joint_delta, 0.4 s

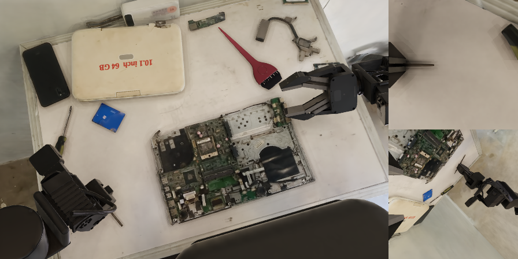R joints 116 -106 -78 -89 -13 -61 15, 341 -192 151, 11 97 -23, 72 8 69, 51. L joints -85 74 -126 -140 149 -11 66, 247 235 14, 0 0 -100, 47 -88 0, 5. Camera 167 47 755, 26 -7 -96, -25 -97 0

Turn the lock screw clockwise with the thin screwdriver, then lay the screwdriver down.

R438650482076446935517483 L454474593478717431509495
